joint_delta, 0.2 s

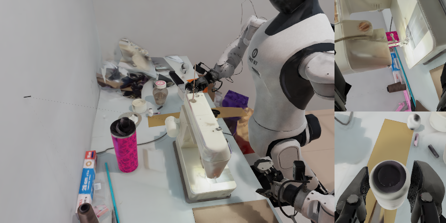R joints 20 24 -67 -133 -37 17 -14, 318 -282 154, 89 29 -35, 30 -95 -2, 47. L joints 30 9 29 -102 123 57 35, 201 330 156, 45 -85 -27, -13 24 -96, 110. Camera 585 813 819, -11 -80 -58, -99 13 0

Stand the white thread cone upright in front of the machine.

R469485498492471477481478 L500500500500500500500501
